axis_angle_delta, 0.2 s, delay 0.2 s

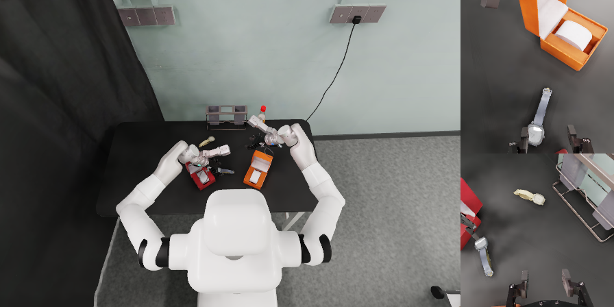R 570 -111 154, 35 59 -73, 86 -51 0, 48. L 459 51 77, 12 -54 -84, -98 -21 0, 56. Camera -111 23 1227, 50 -2 -87, -3 -100 1

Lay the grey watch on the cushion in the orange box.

right position: 1.2 -1.5 0.2; rotation: 0.12 -0.22 -0.97 2.7; gripper: 4.9
left position: 0.9 -1.0 -0.9; rotation: 0.58 0.04 -0.81 1.8; gripper: 5.6
